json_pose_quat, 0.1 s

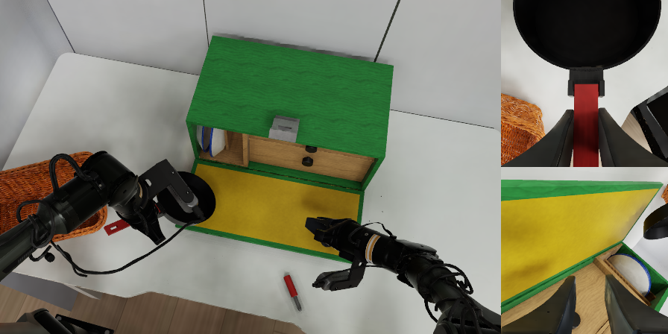R 311 -125 120, 35 75 -57, -34 67 66, 24. L 248 208 177, 10 2 -100, -65 -75 -8, 18. Camera 12 -48 990, 42 8 -91, 20 -98 0
{"right": {"position": [0.311, -0.125, 0.120], "rotation": [0.239, -0.084, 0.881, 0.400], "gripper": 0.024}, "left": {"position": [0.248, 0.208, 0.177], "rotation": [0.025, -0.935, 0.350, -0.042], "gripper": 0.018}}

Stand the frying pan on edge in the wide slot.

{"right": {"position": [0.311, -0.124, 0.120], "rotation": [0.236, -0.091, 0.879, 0.403], "gripper": 0.023}, "left": {"position": [0.252, 0.168, 0.181], "rotation": [0.022, -0.912, 0.405, -0.066], "gripper": 0.000}}
